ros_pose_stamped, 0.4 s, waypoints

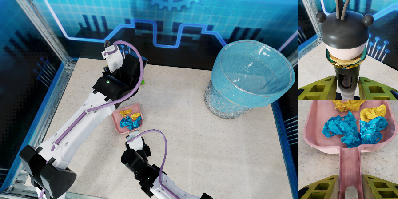R 328 89 29, 73 37 -58, 45 -89 -2, 24. L 549 190 262, 73 54 -43, 59 -81 -1, 23. Camera 174 -8 763, 45 7 -89, 13 -99 -1
right_pose: {position: {x: 0.3277, y: 0.0892, z: 0.0293}, orientation: {x: -0.865, y: -0.199, z: -0.445, w: 0.113}}
right_gripper: {position: 0.0243}
left_pose: {position: {x: 0.5485, y: 0.1898, z: 0.2624}, orientation: {x: -0.804, y: -0.261, z: -0.506, w: 0.169}}
left_gripper: {position: 0.0228}

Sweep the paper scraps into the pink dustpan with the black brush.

right_pose: {position: {x: 0.3366, y: 0.0648, z: 0.0714}, orientation: {x: -0.836, y: -0.142, z: -0.518, w: 0.114}}
right_gripper: {position: 0.0000}
left_pose: {position: {x: 0.6069, y: 0.1643, z: 0.2791}, orientation: {x: -0.743, y: -0.242, z: -0.601, w: 0.167}}
left_gripper: {position: 0.0000}
